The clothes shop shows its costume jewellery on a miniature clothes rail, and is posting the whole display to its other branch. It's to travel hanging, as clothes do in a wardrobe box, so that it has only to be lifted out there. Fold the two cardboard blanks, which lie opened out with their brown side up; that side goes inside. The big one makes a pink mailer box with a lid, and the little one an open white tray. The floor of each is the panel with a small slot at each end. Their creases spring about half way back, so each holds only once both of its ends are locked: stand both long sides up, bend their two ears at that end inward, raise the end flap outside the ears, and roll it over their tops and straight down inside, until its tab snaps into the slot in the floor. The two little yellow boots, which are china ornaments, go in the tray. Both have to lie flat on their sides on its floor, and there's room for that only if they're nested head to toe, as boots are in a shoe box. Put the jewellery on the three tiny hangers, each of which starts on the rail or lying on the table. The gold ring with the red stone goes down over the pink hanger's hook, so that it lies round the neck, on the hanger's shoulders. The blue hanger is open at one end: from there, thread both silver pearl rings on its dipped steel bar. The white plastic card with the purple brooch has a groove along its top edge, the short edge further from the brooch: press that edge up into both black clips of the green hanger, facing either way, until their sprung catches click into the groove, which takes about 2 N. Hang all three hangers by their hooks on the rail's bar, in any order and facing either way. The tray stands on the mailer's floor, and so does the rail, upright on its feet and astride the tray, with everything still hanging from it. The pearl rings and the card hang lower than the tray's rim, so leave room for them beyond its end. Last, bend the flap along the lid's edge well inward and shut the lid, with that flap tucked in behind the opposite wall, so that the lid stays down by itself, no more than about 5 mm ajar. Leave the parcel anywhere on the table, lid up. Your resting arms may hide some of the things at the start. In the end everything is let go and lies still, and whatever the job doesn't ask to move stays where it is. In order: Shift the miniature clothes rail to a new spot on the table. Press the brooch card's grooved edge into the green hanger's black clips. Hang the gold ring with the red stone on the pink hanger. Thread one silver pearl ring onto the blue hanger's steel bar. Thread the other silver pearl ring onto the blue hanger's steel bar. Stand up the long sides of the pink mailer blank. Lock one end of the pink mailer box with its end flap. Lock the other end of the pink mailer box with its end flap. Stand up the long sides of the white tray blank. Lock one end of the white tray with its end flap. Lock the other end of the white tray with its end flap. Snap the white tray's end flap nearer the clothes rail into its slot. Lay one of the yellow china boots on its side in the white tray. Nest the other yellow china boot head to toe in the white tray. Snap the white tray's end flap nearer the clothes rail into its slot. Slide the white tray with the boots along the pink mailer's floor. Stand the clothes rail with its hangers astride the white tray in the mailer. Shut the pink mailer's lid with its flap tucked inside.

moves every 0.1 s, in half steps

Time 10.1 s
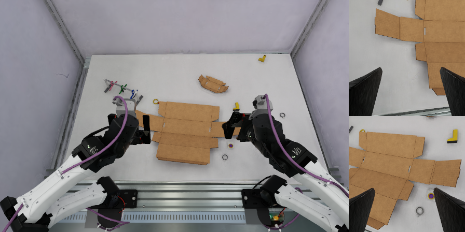C560 R549689349470545584593532516086 L461690346514556581599492489086

R518486520503502495500 L488484521504498500500
R538472538507504488500 L477470540511496502500
R554456555512506484500 L466454559514496504500
R538450546513502486500 L478452554515500502500
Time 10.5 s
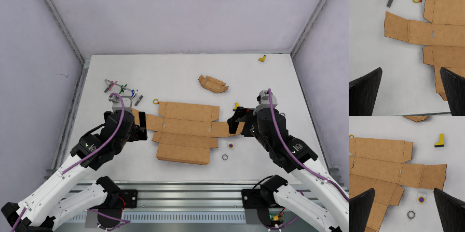C560 R555688354478547586596527510086 L456689349508557582600495494086

R534442545515498486500 L484438560521504500500
R535438548516496484500 L486426564524504498500
R548432561519500483500 L477414575529502498500
R537438552518498485500 L486420564526504499500
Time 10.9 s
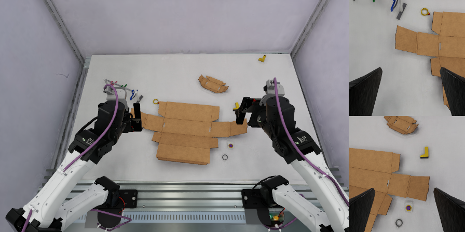C560 R563683361484546587598520507086 L451685357505553585600497496086

R532436551520496486500 L488420565526504499500
R533432554521496484500 L485420565528506500500
R544420560525500485500 L476414572528502500500
R537424556524500486500 L481420565528502500500
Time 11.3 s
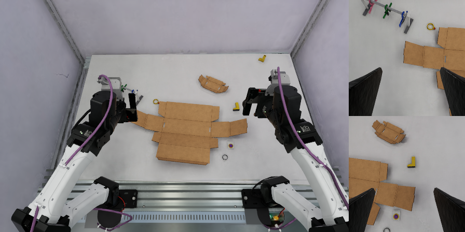C560 R569679368489545588599512506086 L447680365503549587600499497086

R529430549524498486500 L487422557528504500500
R524436542521496487500 L491428551526506499500
R524438542520498489500 L487426546526504499500
R523438539519498491500 L487426546524502498500
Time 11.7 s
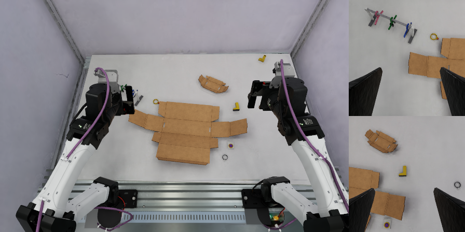C560 R573676372492543590600507505086 L444677370503546589600500497086

R518442533518498492500 L493432540523502500500
R513446529518498492500 L493438535522502499500
R513448526517498494500 L493440531522502499500
R511450525517498494500 L492440530520502498500
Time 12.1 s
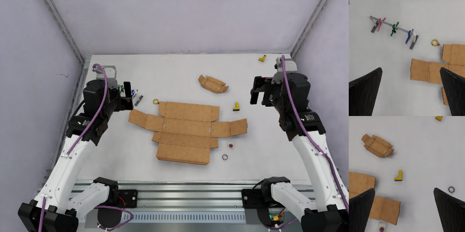C560 R576673375493542591600503506086 L443675373503543590600500497086

R513450526516498496500 L493440531519502499500
R513450526517498494500 L495440529519502499500
R508452521516498496500 L497444526519502499500
R506456517516498496500 L497448521519500499500
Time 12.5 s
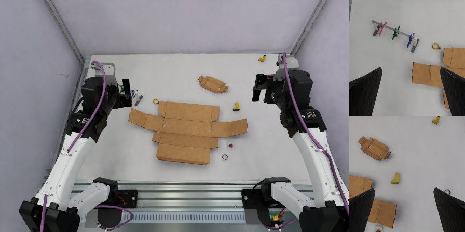C560 R578672377495541591600501505086 L442673375503542591600500497086

R502458513515498497500 L497450517517500498500
R502458513514498499500 L497452517517500498500
R502460513514500499500 L497454517517500498500
R502460513514500499500 L497454517517500498500
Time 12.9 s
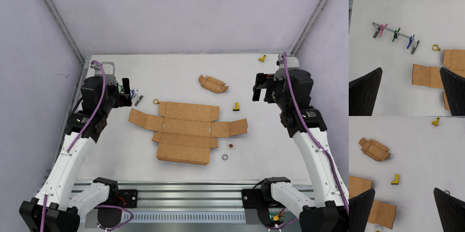C560 R578671378494540592600501506086 L442671376503540592600500497086

R503464511514500499500 L498458515514500499500
R502476508510500499500 L499470509510500499500
R502488504 L500486504
R500496500
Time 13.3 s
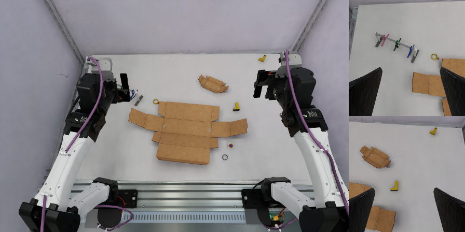C560 R578667379495535594600500506086 L442666378503534594600500497086

L501506498
L501506498
L501506498
L501506498
L501506498
L501506498
L501506498
L501506498
L501506498
L498492508492494498493
L493482519490486494493
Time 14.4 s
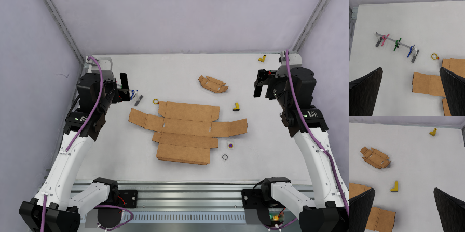C560 R578667379495534594600500506086 L442666379503535594600500497082

L483520548476462486476
L471566569466442475481
L461616582458422473469
L452638586456412472481
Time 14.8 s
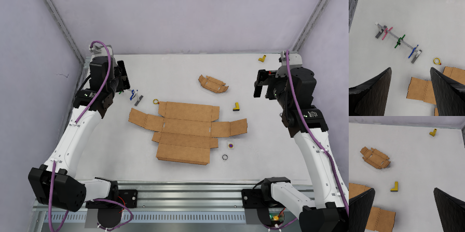C560 R578666379495534594600500506086 L440675391486551585598494520051

L449632584464406479469
L444616583474400485481
L440610583486400496483
L433612579491400504495
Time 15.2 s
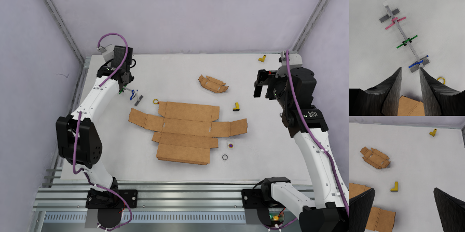C560 R578666379495534594600500506086 L436696408460565564581494558024

L427614573495402513500
L425610572498404520500
L434568538501426519500
L446530501499450518500
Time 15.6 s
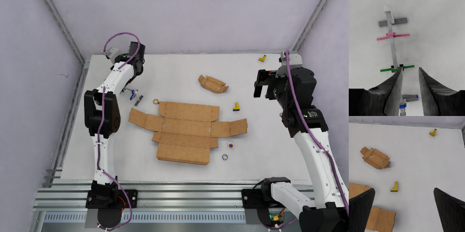C560 R578666379495534594600500506086 L431715423437565543555498583023

L456494468498470515500
L466468471502482513500
L470474476500486512500
L473476479498490511500
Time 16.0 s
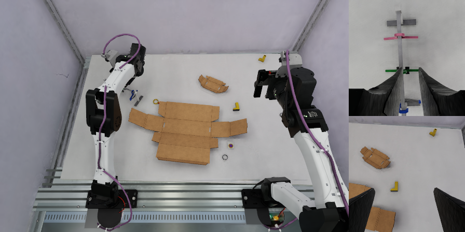C560 R578666379495534594600500506086 L429716422433564538549499587023

L476478481499492509500
L483478490500494507500
L491480495
L498482499
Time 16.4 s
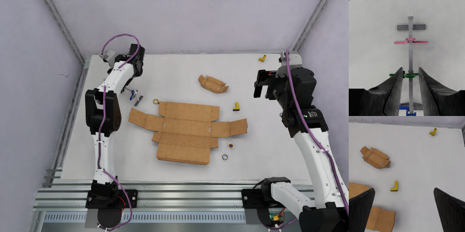C560 R578667379495534594600500506086 L426715419429562534546503589023

L502486501
L502492504
L504496505
L504502505
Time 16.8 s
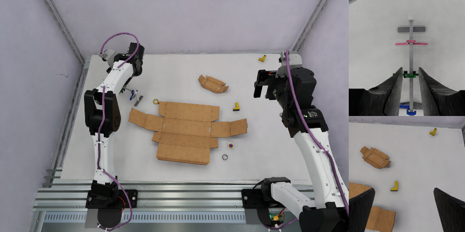C560 R578667379495534594600500506086 L425712419429561535545502589023

L505504503
L503506502
L503506502
L503506502
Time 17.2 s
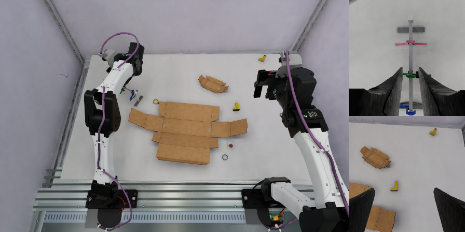C560 R578667379495534594600500506086 L425712419429561535545502589023

L503506502
L503506502
L503506502
L503506502
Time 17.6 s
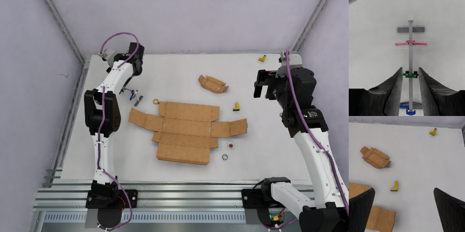C560 R578667379495534594600500506086 L425712419429561535545502589023

L503506502
L503504502
L503506502
L503506502
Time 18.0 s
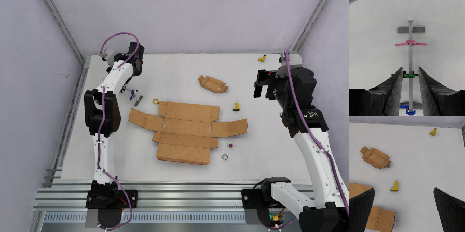C560 R578667379495534594600500506086 L425712419429561535545502589023

L502506501
L502506501
L502506501
L503506499
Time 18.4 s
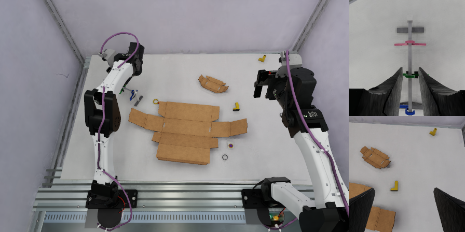C560 R578667379495534594600500506086 L425712420429561535545501589023

L493516505
L482524508
L482524508
L474532505
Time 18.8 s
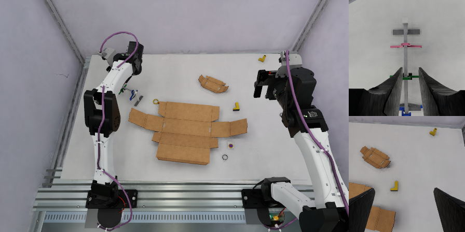C560 R578667379495534594600500506086 L425712421430560538546499589023

L469540501495500501500
L470546499493500500500
L474544497493500500500
L480536498493500500500
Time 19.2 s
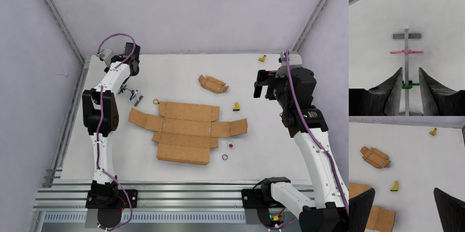C560 R578667379495535594600500506086 L422714423430560538546498589023

L485540498493500500500
L487544495493500500500
L486550492492498502500
L485548489490498501500
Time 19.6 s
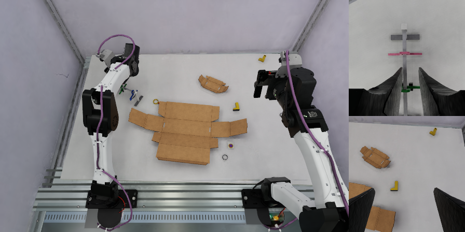C560 R578667379495535594600500506086 L422716423430560539547498588023

L485540489492498502500
L485534489492498502500
L485530489492498502500
L485528489492498502500
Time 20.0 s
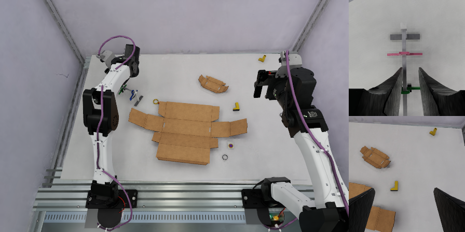C560 R578667379495535594600500506086 L422717424430560539547498588023

L486528487492498502500
L488526488493498500500
L493522492493498500500
L498510496
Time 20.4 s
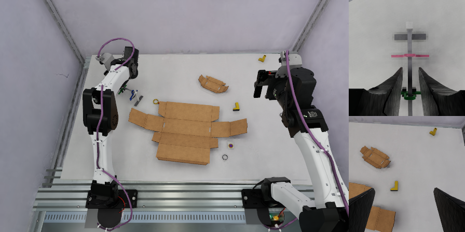C560 R578667379495535594600500506086 L420721422429561536546501589023

hold
L503494499
L503492499
L502492501
L502492501
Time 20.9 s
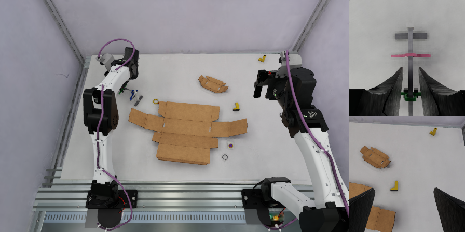C560 R578667379495535594600500506086 L420722422429561535546502589023

L502492501
L501492503
L502492504
L502492504
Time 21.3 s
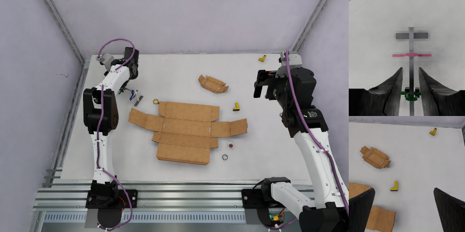C560 R578667379495535594600500506086 L420721422429561535546503589023

L502494504
L502496501
L502496501
hold
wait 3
